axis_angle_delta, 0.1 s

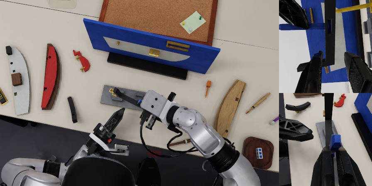R 270 -24 138, 27 77 -58, 96 -27 9, 7. L 242 32 95, 90 -44 5, 12 13 -98, 28. Camera 82 -54 940, 26 5 -96, 20 -98 0

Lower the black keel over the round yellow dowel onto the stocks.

right position: 0.0 0.0 0.0; gripper: 0.0
left position: -0.3 -0.1 0.2; rotation: -0.39 -0.74 -0.54 0.5; gripper: 2.9
